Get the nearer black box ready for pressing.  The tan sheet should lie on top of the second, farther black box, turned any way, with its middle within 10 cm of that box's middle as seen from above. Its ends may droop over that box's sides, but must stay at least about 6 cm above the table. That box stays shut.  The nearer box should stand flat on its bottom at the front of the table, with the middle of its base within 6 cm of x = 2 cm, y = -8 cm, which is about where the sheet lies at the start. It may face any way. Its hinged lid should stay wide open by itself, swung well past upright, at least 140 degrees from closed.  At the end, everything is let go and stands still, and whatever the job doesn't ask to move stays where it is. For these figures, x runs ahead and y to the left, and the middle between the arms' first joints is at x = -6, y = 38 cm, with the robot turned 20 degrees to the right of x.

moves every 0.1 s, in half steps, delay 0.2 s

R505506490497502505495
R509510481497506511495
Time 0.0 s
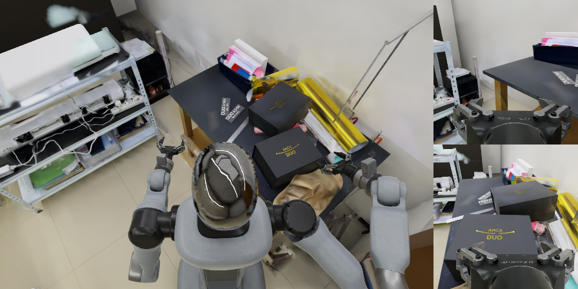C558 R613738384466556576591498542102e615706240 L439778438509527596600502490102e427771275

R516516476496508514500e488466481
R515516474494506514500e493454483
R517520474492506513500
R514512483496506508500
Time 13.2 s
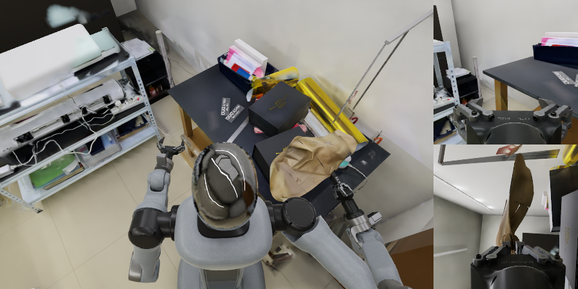C558 R613733366462476590491597522010e615690238 L439778438509527596600502490102e427771275

R484498528502502499490
R484498530502504499490
R484498530e515502514
R487498519e514498512
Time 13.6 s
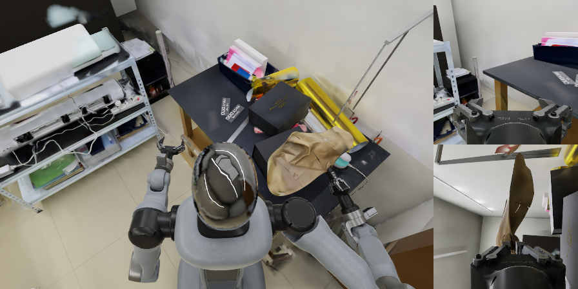C558 R611733372465476590492597523010e616692240 L439778438509527596600502490102e427771275

R487502519501500502490
R490504522
R486500528500502500490
R486500529500504500490
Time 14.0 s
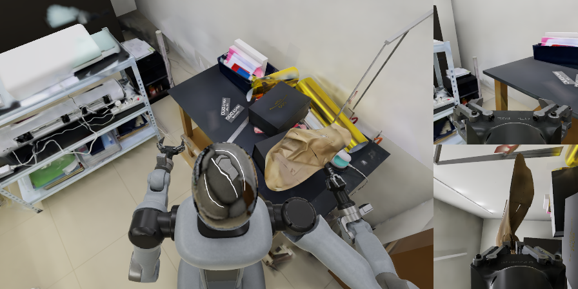C558 R609733376466475591491597524010e618693242 L439778438509527596600502490102e427771275

R484500528
R484500528503502501490
R486500528
R486500528501502502490
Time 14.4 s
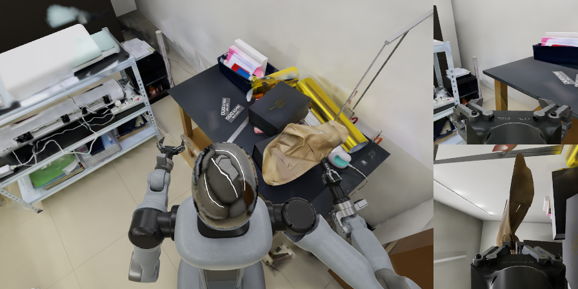C558 R607733382468474591492597524010e620696244 L439778438509527596600502490102e427771275

R490498520
R488498521500502500490
R487502525
R484500528503502501490
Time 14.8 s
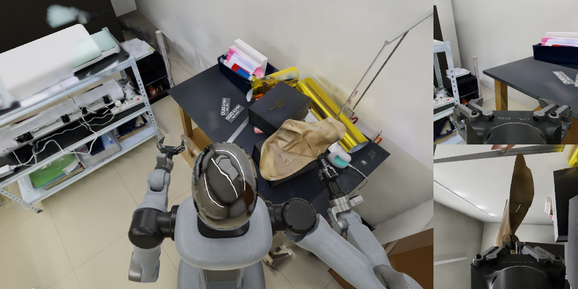C558 R605733386470474592492597525010e622699246 L439778438509527596600502490102e427771275

R486500528
R486500528501502502490
R486500529500504500490
R484500528
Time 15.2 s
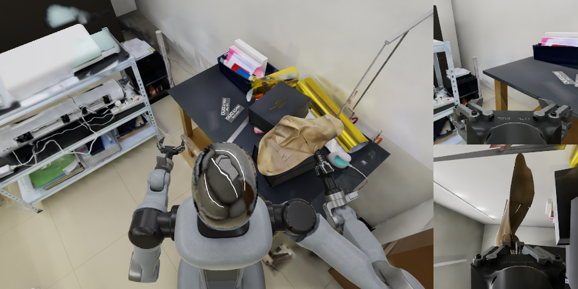C558 R603733392472473592492596526010e624701249 L439778438509527596600502490102e427771275

R484500528503502501490
R490500520
R490500520
R489502524500502500490
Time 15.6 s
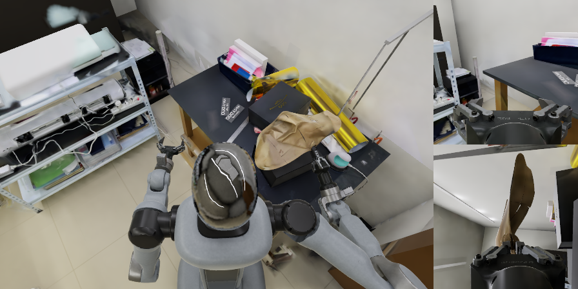C558 R601733397473472592492596527010e626704252 L439778438509527596600502490102e427771275

R486500528
R486500528500502500490
R486500528500504500490e505522517
R484500528e506524519
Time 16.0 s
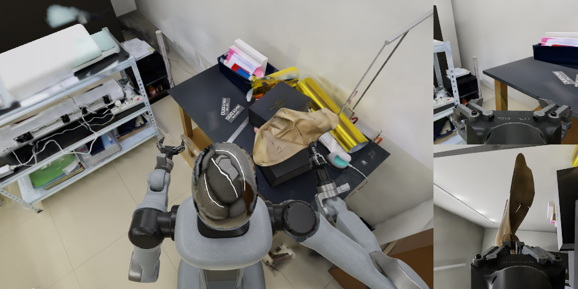C558 R599733402475472593493596527010e627707256 L439778438509527596600502490102e427771275

R486498528503502501490
R486500528
R491502519501502502490
R494504521
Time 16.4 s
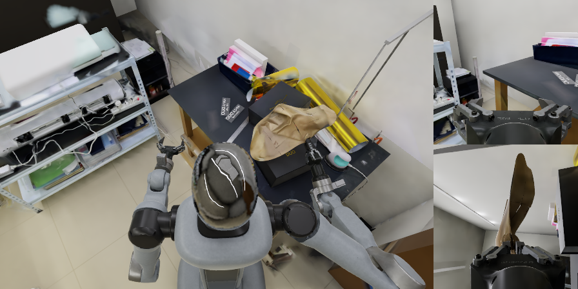C558 R596732407477471593493596529010e629711260 L439778438509527596600502490102e427771275

R491504524500504500490
R490502528
R488504529500502500490
R489502531500504500490
